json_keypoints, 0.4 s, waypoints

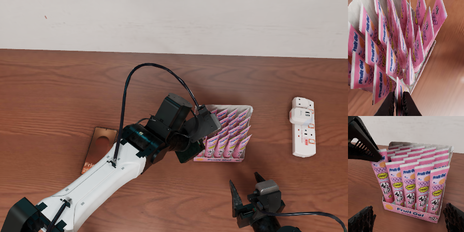R 244 -165 188, 92 32 -22, 33 -95 1, 65. L 361 -59 172, 32 -59 -75, -89 -46 -2, 6. Camera 75 -4 878, 44 2 -90, 4 -100 0
{"right": {"points": [133.4, -203.3, 214.7, 230.2, -125.2, 188.1, 257.9, -205.2, 188.5]}, "left": {"points": [323.1, 11.4, 261.5, 349.3, -65.1, 171.8, 372.6, -53.2, 172.3]}}

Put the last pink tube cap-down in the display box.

{"right": {"points": [133.4, -203.4, 214.6, 230.2, -125.0, 188.0, 258.0, -205.5, 188.5]}, "left": {"points": [327.2, 8.2, 250.8, 354.5, -65.7, 159.8, 372.3, -56.7, 160.0]}}
